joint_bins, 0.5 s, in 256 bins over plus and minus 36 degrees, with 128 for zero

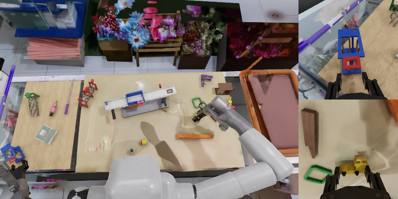R joints 117 72 -128 -101 -124 -52 -43, 408 -322 29, 14 20 -97, -78 63 2, 51. L joints 40 8 -75 -123 -32 50 -22, 173 645 48, 69 52 -50, 60 -80 -1, 44. Camera 41 -40 1125, 40 -1 -92, -3 -100 -1

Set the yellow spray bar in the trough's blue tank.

141 128 129 128 122 120 114 36 128 128 128 128 128 128 128 157
